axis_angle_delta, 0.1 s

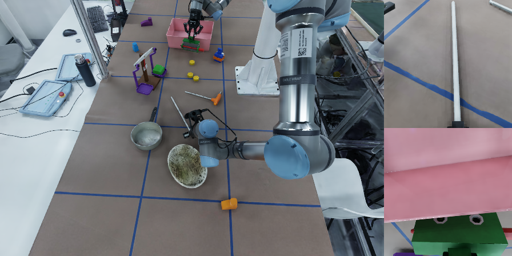R 428 -261 133, 15 61 -78, -96 27 2, 29. L 395 440 21, 25 -50 -83, -89 -45 0, 15. Camera 366 1136 1015, 2 -59 -81, -100 -4 0

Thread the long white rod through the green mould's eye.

right position: 0.0 0.0 0.0; rotation: -0.97 -0.01 0.23 0.2; gripper: 0.0
left position: 0.1 0.0 1.1; rotation: 0.90 0.40 0.14 0.4; gripper: 0.0
